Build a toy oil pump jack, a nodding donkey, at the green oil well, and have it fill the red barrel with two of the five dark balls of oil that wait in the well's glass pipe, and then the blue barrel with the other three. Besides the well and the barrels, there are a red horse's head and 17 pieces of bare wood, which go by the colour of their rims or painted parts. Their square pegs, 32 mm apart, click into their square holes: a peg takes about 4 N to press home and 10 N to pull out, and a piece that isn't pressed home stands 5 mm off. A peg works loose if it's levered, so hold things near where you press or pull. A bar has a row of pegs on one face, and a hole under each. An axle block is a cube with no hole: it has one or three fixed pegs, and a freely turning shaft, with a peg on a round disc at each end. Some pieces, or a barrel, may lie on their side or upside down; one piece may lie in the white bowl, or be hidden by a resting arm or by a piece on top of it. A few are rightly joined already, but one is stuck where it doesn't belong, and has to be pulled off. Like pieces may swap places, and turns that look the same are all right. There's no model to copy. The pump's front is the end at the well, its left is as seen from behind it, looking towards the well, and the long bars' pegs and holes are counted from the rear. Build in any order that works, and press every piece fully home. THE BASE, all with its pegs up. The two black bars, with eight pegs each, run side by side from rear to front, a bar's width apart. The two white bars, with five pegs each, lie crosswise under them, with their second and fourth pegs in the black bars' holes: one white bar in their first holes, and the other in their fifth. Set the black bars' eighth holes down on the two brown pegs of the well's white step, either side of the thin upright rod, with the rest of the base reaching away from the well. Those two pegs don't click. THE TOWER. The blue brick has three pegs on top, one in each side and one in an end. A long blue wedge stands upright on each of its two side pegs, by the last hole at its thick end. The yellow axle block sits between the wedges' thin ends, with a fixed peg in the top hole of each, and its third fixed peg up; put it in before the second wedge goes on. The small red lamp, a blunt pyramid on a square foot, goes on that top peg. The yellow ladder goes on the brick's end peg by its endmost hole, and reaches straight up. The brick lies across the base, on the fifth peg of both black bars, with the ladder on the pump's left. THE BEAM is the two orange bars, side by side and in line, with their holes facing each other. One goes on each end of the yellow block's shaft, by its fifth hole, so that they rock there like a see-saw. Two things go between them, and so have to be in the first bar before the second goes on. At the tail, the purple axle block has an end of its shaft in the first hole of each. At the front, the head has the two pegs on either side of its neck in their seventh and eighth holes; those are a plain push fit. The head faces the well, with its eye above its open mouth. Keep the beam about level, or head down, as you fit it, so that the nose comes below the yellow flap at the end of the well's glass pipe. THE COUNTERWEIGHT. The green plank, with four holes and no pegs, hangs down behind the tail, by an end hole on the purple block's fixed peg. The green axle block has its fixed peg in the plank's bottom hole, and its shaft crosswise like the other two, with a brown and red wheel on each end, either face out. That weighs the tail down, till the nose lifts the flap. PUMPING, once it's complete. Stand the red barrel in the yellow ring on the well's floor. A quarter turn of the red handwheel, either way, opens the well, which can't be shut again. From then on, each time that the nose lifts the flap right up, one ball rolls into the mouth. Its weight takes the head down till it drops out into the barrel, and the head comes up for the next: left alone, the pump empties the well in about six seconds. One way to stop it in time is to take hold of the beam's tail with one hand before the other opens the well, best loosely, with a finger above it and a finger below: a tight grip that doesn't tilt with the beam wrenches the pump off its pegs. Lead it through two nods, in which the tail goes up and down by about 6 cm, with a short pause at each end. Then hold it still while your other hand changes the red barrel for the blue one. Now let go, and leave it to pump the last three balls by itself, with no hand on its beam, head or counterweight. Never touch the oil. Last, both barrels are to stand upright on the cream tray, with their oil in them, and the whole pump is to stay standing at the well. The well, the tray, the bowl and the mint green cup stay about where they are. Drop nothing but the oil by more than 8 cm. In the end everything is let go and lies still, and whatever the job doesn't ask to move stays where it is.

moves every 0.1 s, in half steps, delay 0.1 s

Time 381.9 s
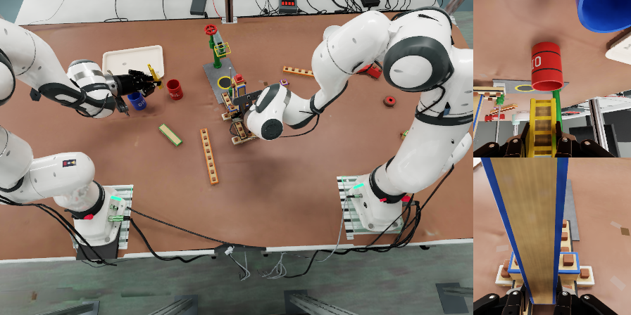C567 R502739405475571566593499536032e593603356 L418717427568549554440496580032e371588326

L582526503498506502490
L592526501498508502490
L576524504496506500490
L576528498496506500490
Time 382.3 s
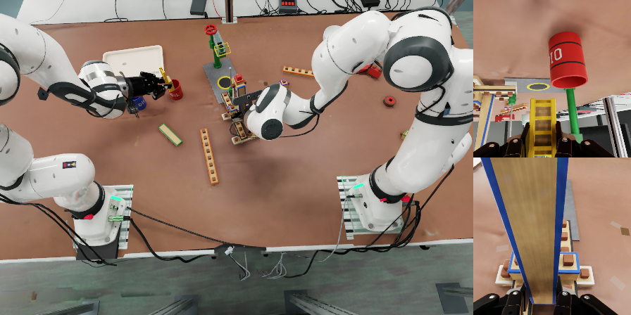C567 R502739405475571566593499536032e593603356 L429719425571549550444496583032e372589329

L578532495496506500490e520518543
L589536487496508502490e523520547
L573532490496504502490
L571536486496504502490
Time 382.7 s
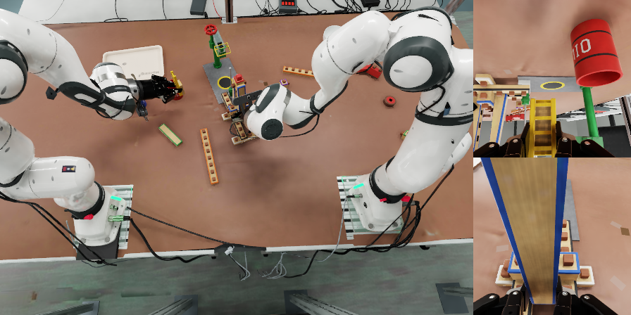C567 R502739405475571566593499536032e593603356 L440722421574549546449497586032e374591332

L567540484496504502490
L574546476496506502490
L563540482496506502490
L569542478496506502490
